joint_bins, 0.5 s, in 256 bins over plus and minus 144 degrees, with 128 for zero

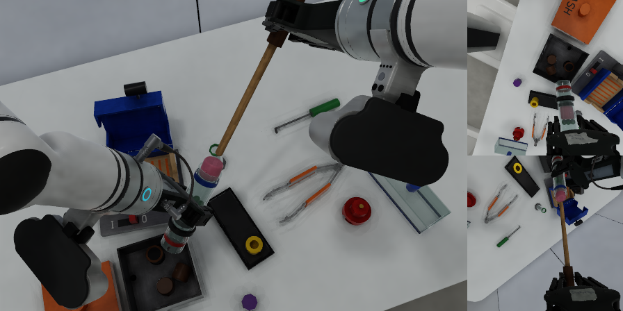R joints 83 62 -146 -117 -126 -73 133, 445 -94 323, 67 13 -73, 35 82 46, 18. L joints -56 -85 133 86 -76 -65 -177, 347 56 140, 9 -35 -93, 87 48 -10, 34. Camera 170 53 679, 38 -12 -92, -30 -95 0

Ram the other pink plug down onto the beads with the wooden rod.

128 134 126 127 122 124 134 22 128 128 128 128 128 128 128 81
